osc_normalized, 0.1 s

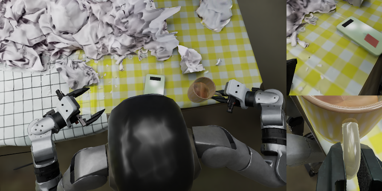R 129 -257 104, 36 64 -67, 86 -52 -4, 10. L 177 144 161, 42 -81 -41, -89 -46 0, 82. Camera 47 11 755, 19 -4 -98, -18 -98 0

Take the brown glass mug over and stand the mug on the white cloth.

[0.004, 0.034, 0.004, -0.003, -0.002, 0.041, 1.00, 0.003, -0.019, -0.003, -0.012, -0.003, -0.024, -1.00]
